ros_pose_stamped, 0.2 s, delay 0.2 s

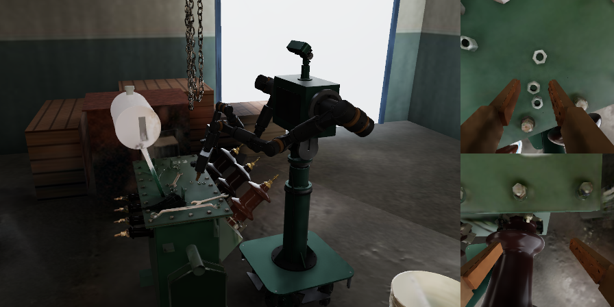R 359 -436 43, 28 -1 -96, -4 -100 0, 72. L 504 -114 40, 27 -15 -95, -46 -89 1, 28. Camera 986 1678 838, -32 -88 -34, -94 34 0
right_pose: {position: {x: 0.3587, y: -0.4357, z: 0.0433}, orientation: {x: 0.990, y: -0.018, z: 0.142, w: 0.003}}
right_gripper: {position: 0.0720}
left_pose: {position: {x: 0.5038, y: -0.1136, z: 0.0399}, orientation: {x: 0.960, y: -0.234, z: 0.151, w: 0.041}}
left_gripper: {position: 0.0279}

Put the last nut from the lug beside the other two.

right_pose: {position: {x: 0.3589, y: -0.4379, z: 0.0442}, orientation: {x: 0.990, y: -0.018, z: 0.142, w: 0.004}}
left_pose: {position: {x: 0.5296, y: -0.1336, z: 0.0487}, orientation: {x: 0.907, y: -0.368, z: 0.188, w: 0.078}}
